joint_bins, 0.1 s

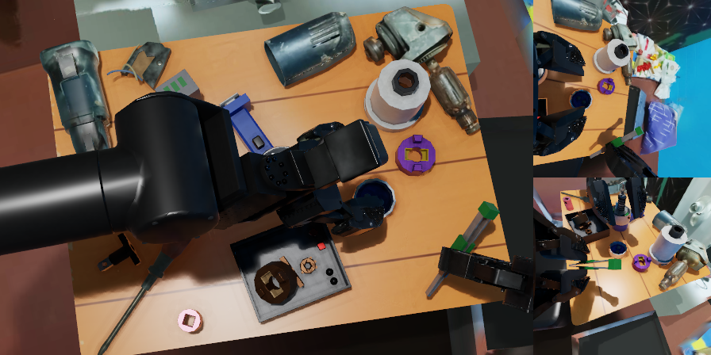R joints 6 -75 29 -123 -116 27 -25, 287 -199 89, 26 47 -85, -5 -87 -49, 15. L joints -56 33 -84 -108 64 45 12, 383 -78 97, 27 -58 -77, -91 -41 -1, 58. Camera 192 28 1016, 19 1 -98, 7 -100 0

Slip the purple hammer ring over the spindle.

134 120 128 125 144 120 143 0 141 125 133 129 125 122 143 197
